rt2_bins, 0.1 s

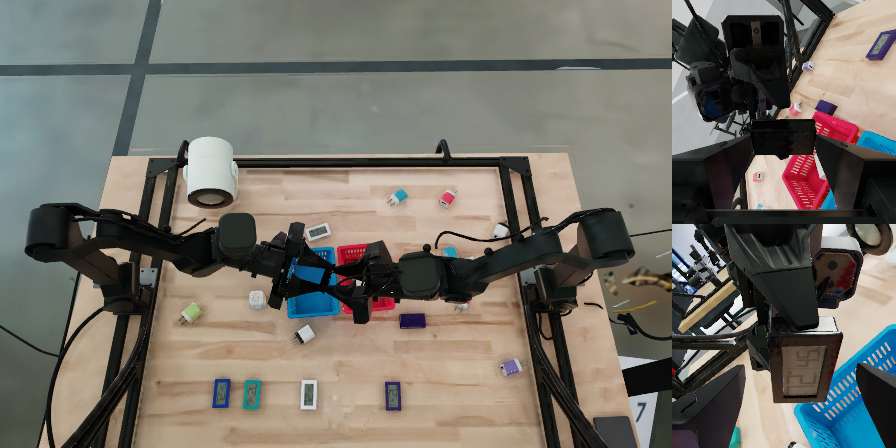R 2 9 171, 14 96 -23, 79 -25 -56, 59. L 8 31 173, -19 -95 -22, -49 29 -82, 55. Camera -273 -5 1031, 42 1 -91, 0 -100 -1

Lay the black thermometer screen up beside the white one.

0 128 129 128 128 128 128 69 128 127 128 128 128 128 119
